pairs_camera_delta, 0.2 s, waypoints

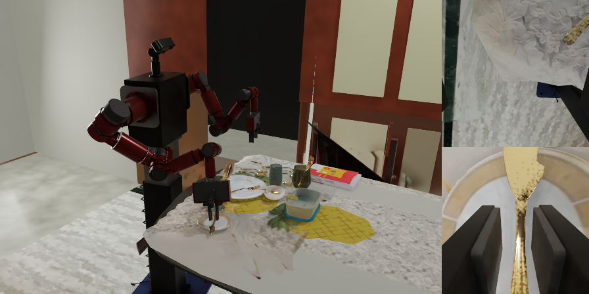R -28 286 1591, 8 100 1, -98 8 17, 17. L 192 -53 2299, 2 94 33, -31 32 -89, 78. Camera 859, 0 -94 -34

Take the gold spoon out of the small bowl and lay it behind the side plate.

R: position x=+9 y=-7 z=-7 rotation rx=+1.1 ry=-1.4 rz=+0.8 grip=+1
